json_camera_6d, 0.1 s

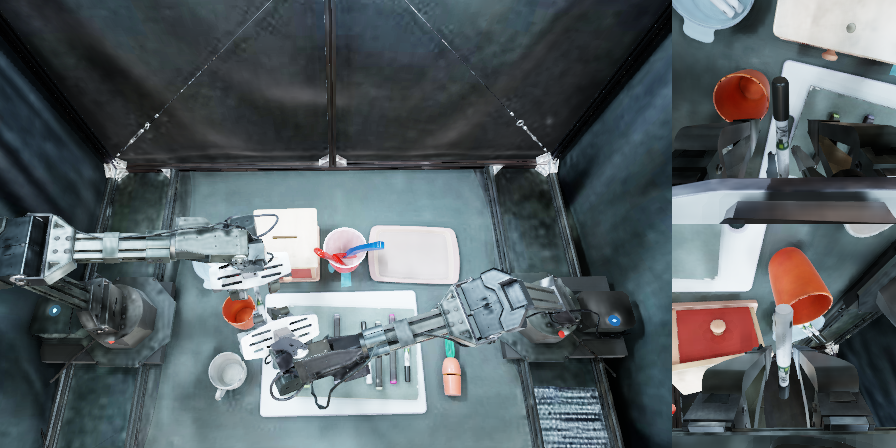R -150 183 916, -45 -18 88, -89 19 -42, 13. L -161 140 922, 0 42 91, 97 -22 10, 42. Camera 1061, 0 -42 -91
{"right": {"position": [-0.150, 0.183, 0.916], "rotation": [0.091, 0.966, 0.242, -0.889, 0.188, -0.417], "gripper": 0.013}, "left": {"position": [-0.161, 0.140, 0.922], "rotation": [-0.242, -0.882, 0.404, 0.970, -0.218, 0.105], "gripper": 0.042}}

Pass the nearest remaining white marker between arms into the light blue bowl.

{"right": {"position": [-0.150, 0.183, 0.916], "rotation": [0.090, 0.966, 0.241, -0.889, 0.187, -0.418], "gripper": 0.000}, "left": {"position": [-0.161, 0.140, 0.922], "rotation": [-0.241, -0.883, 0.403, 0.970, -0.217, 0.104], "gripper": 0.000}}
